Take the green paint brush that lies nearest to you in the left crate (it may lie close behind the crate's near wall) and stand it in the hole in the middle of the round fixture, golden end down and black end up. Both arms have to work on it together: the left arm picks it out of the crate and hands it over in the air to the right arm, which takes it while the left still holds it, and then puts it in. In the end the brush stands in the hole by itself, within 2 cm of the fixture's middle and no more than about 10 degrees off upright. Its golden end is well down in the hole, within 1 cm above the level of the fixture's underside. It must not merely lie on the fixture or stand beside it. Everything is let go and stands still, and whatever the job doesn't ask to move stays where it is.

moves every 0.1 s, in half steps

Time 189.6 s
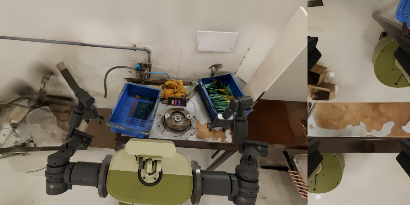C555 R607775381502600501600498495078e629737338 L393776394498600498600502498078e376741354

R488494507498512501500 L514490504500502500500
R473490517500522503500 L531484506500504500500
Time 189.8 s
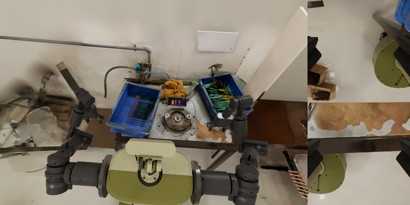C555 R606774382502600501599498488078e627737339 L394774395497600498600502497078e377740355

R449476532498544507500 L557468513502510499500
R429466546496564508500e440468552 L582454518500514497500e532456541
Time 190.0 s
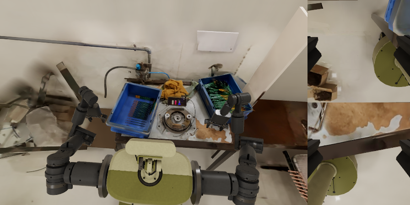C555 R600771386499600499594500467078e621735344 L401770396497600499600503494078e381737359

R418460552496570508500e434462552 L600468524500514497500e532454539
R417458553498572510500 L604488526500514497500
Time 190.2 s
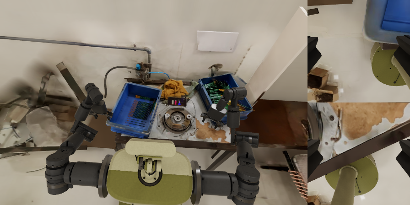C555 R592767391496600498581503441078e614731349 L412768399498600499599502489078e385732363

R413458551496572511500 L610502526500514497500
R411460550495574509500 L614512525503514497500
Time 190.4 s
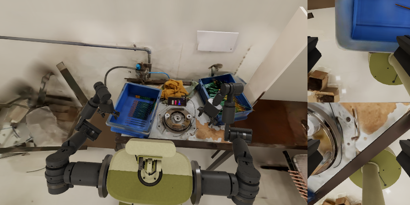C555 R583762397491600498560504420078e605727354 L423768402498600499599501484078e391730365

R409460547495574509486 L602514522502514499500e542474517
R406458546496572508486e421460524 L589512520502512499500e535470518
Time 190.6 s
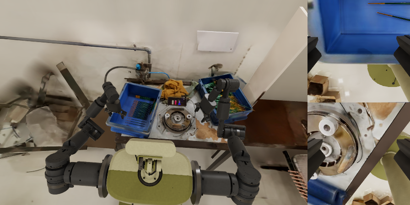C555 R576759400488599499540504409074e597724356 L432770404499600500598501479078e395728367

R404460543496572508478e422460518 L560506513500508497500
R405460542498572510490 L538504505
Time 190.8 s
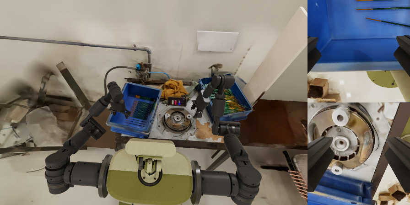C555 R564753406484599502504502400054e587719358 L439771406500600501597501476078e399726368

R416464536498564510486 L520502502
R422468531498556507492 L507500499
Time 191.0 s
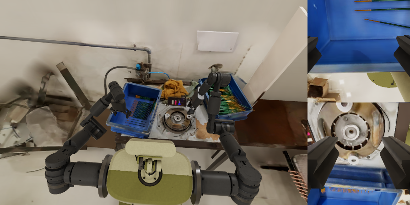C555 R556750410482598505479501402045e580715359 L440771406499600500597501476078e399725368

R445478522498538504493
R466488512500520503500 L503502497
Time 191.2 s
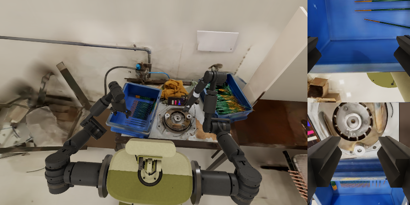C555 R551747412481598506468500405041e575713359 L440771406499600500597501476078e399725368

R485496507500510500500 L503502497
R493500504
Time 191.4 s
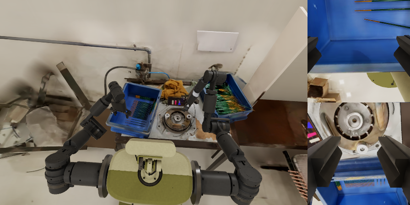C555 R550747412481598507465499407041e574712359 L440771406499600500597501476078e399725368

R494502502
R496502501
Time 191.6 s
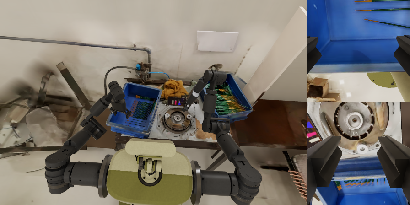C555 R550747412481598507465499406041e574712359 L440771406499600500597501476078e399725368

R496500501e506500501
R496500501
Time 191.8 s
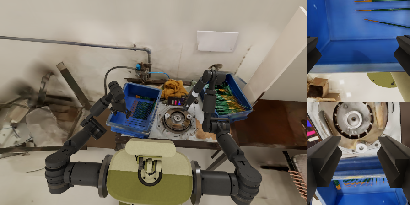C555 R549747412481598506465499406041e574712359 L440771406499600500597501476078e400725368

R496502501
R496502501
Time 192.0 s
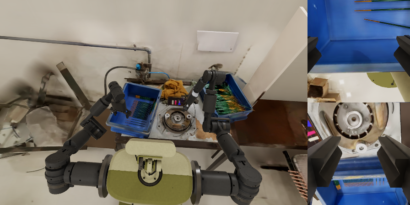C555 R550747412481598507465500406041e575712359 L440771406499600500597501476078e400725368

R496500501
R496500501
R496502501
R496502501
R496502501
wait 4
L504504499500512500460
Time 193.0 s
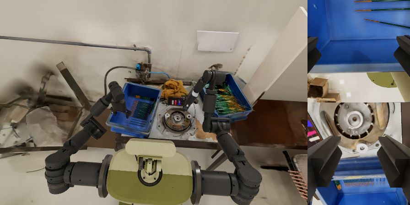C555 R550747412481598507465500406041e575712359 L440771406499600500597501476078e400725368

L507506499500526500460
L513514500499548498460
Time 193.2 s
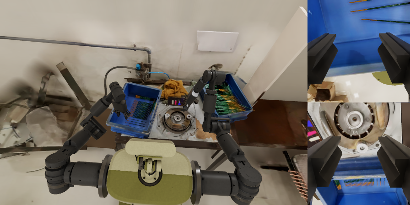C555 R550747413481598507465500406041e575712359 L442771406500600500594500466048e399725368

L520522499497568497468
L521524501499576496487
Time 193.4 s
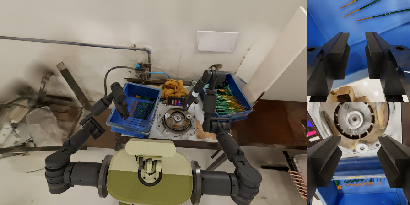C555 R550747413481598507465500406041e575712359 L445774406501600499576498436016e398724369

L521524501499578496500
L522524498499578496500
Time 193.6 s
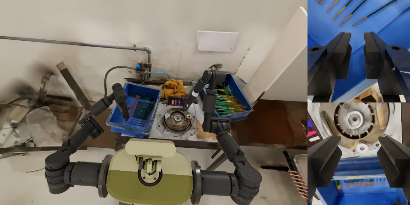C555 R550747413481598507465500406041e575712359 L447777406502600498552497415014e396723370

L522524498499580496500
L523526499499580498500
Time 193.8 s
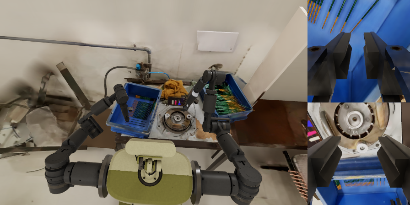C555 R550747413481598507465500406041e575712359 L449780406503600497523496403014e396722370

L523526499499578498500
L521526501499574496500
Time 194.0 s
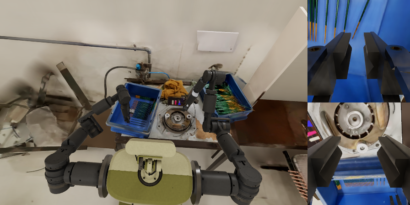C555 R550747413481598507465500406041e575712359 L451783406502600495492495400014e397720371

L520528499499572496500
L515546496499550498500e520524489
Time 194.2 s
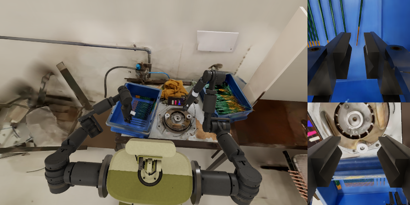C555 R550747413481598507465500406041e575712359 L453787406502600494467495406014e398721371

L512562495499528498500e519542482
L506568495499512498500
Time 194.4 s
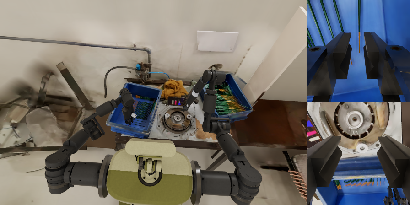C555 R550747413481598507465500406041e575712359 L455793405502600494459495409014e400725369

L503566495
L501548494
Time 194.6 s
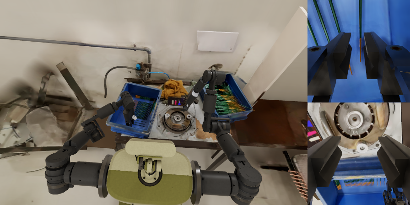C555 R550747413481598507465500406041e575712359 L455800404503600493459495409014e400728367

L500528497e511526485
L500512500e512518490
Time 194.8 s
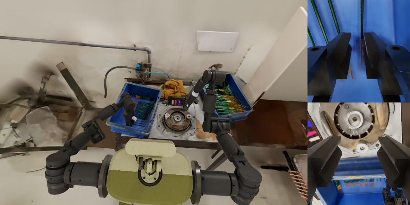C555 R550747413481598507465500406041e575712359 L455802405502600494459496409014e401730366

L499504498
hold
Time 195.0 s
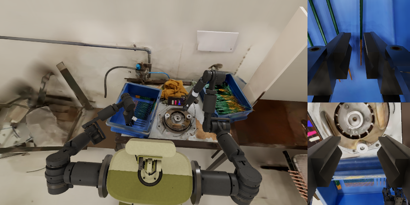C555 R550747413481598507465500406041e575712359 L455803405502600494459495409014e401731366

hold
L497510497
L493520495
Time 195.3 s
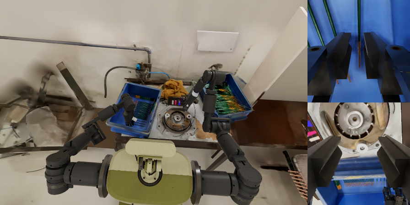C555 R550747413481598507465500406041e575712359 L455804404502600493459495409014e401732365

L495524494
L496522495
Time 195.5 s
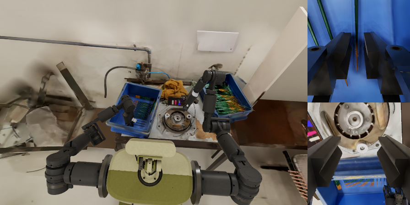C555 R550747413481598507465500406041e575712359 L454806403502600493459495409014e400733364

L499514498e510516490
L498508501e512514490
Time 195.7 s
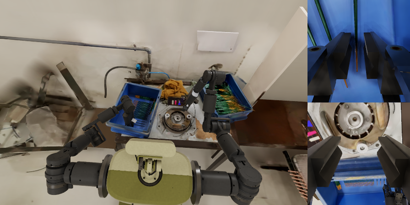C555 R550747413481598507465500406041e575712359 L454807403503600493458495409014e401734364

L500506500501500502495
L500502500500500500495
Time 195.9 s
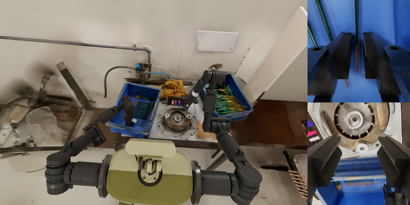C555 R550747413481598507465500406041e575712359 L454807404503600494459496409010e401735363

L499506496500500500495
L500500497500500500495
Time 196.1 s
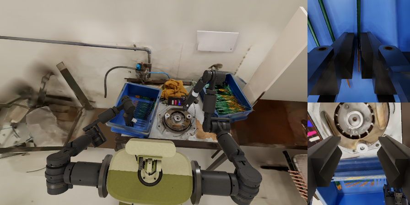C555 R550747413481598507465500406041e575712359 L454807404503600495458496409007e401735363

L500502497498500501495
hold
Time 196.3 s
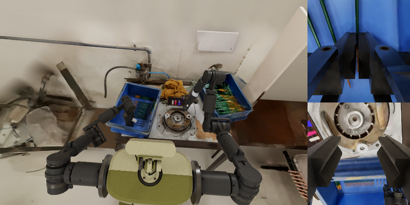C555 R550747413481598507465500406041e575712359 L455807405503600495459496409002e401735363

hold
hold
L499490498500500500506
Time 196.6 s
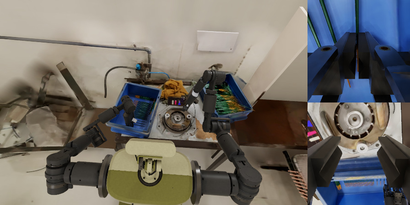C555 R550747413481598507465500406041e575712359 L454807404502600494459496409002e402735363

L500480500
L500460503
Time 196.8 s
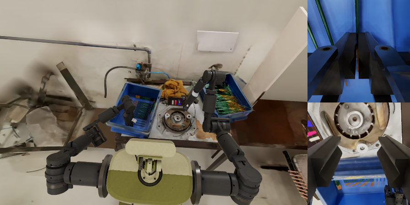C555 R550747413481598507465500406041e575712359 L454805404502600494459495409002e401734364

L501440504
L504420507
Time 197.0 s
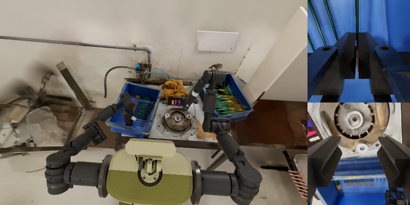C555 R550747413481598507465500406041e575712359 L453798404501600494459495409002e402731366

L505408509
L505400512
